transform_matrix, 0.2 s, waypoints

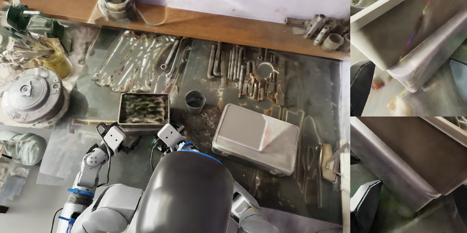R 267 146 23, 52 78 -35, 85 -46 24, 73. L 231 245 23, 89 -29 -35, -38 -90 -22, 76. Camera -10 17 740, 42 12 -90, 29 -96 0
right matrix: -0.025 0.854 0.519 0.267 0.427 -0.461 0.778 0.146 0.904 0.241 -0.353 0.023; gripper: 0.073
left matrix: 0.247 -0.377 0.893 0.231 -0.331 -0.899 -0.287 0.245 0.911 -0.225 -0.347 0.023; gripper: 0.076

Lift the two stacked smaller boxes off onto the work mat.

right matrix: -0.048 0.887 0.460 0.249 0.398 -0.405 0.823 0.159 0.916 0.223 -0.334 0.026; gripper: 0.082
left matrix: 0.205 -0.426 0.881 0.229 -0.336 -0.876 -0.345 0.231 0.919 -0.225 -0.323 0.027; gripper: 0.082
